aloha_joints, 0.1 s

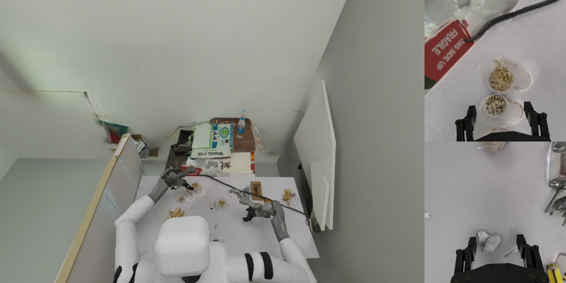R joints -11 49 -3 -99 -5 30 62, 349 -314 56, 25 39 -89, 85 -53 1, 61. L joints -59 24 68 -65 -47 57 -16, 568 63 106, 32 -33 -89, -74 -68 -1, 72. Camera -101 -68 1325, 66 -4 -75, -7 -100 -1
[-1.032, 0.412, 1.190, -1.139, -0.818, 0.997, -0.285, 1.00, -0.187, 0.859, -0.048, -1.719, -0.095, 0.520, 1.081, 0.84]

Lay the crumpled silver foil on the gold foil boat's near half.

[-1.070, 0.373, 1.236, -1.068, -0.797, 0.979, -0.347, 1.00, -0.169, 0.885, -0.095, -1.704, -0.086, 0.510, 1.075, 0.83]
